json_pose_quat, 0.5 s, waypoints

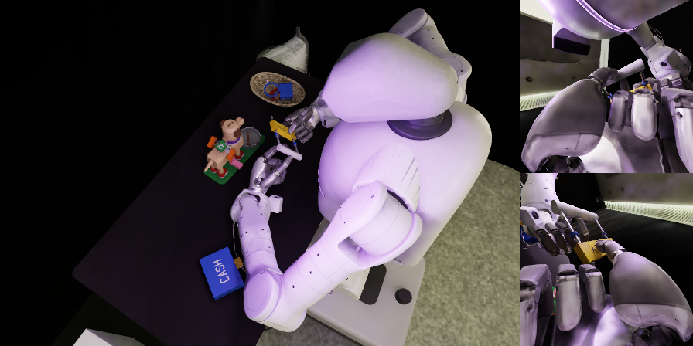R 321 -38 240, -13 92 37, -47 -38 79, 11, tips -42 -85 195, -43 -104 196, -25 -77 96, -5 -81 91, 14 -87 80. L 273 34 247, -56 -61 56, 58 -77 -27, 14, tips -39 85 192, -40 108 194, -22 72 103, -2 75 100, 16 82 87. Camera 62 534 1045, 27 -43 -86, -85 -53 0
{"right": {"position": [0.321, -0.038, 0.240], "rotation": [0.168, -0.188, 0.529, 0.810], "gripper": 0.011, "thumb": [-0.042, -0.085, 0.195], "index": [-0.043, -0.104, 0.196], "middle": [-0.025, -0.077, 0.096], "ring": [-0.005, -0.081, 0.091], "little": [0.014, -0.087, 0.080]}, "left": {"position": [0.273, 0.034, 0.247], "rotation": [0.219, 0.394, 0.257, -0.855], "gripper": 0.014, "thumb": [-0.039, 0.085, 0.192], "index": [-0.040, 0.108, 0.194], "middle": [-0.022, 0.072, 0.103], "ring": [-0.002, 0.075, 0.100], "little": [0.016, 0.082, 0.087]}}

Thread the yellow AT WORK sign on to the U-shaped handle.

{"right": {"position": [0.317, -0.031, 0.240], "rotation": [0.169, -0.188, 0.528, 0.811], "gripper": 0.000, "thumb": [-0.043, -0.085, 0.195], "index": [-0.042, -0.104, 0.196], "middle": [-0.026, -0.077, 0.096]}, "left": {"rotation": [0.219, 0.395, 0.258, -0.854], "gripper": 0.000, "thumb": [-0.040, 0.083, 0.193]}}
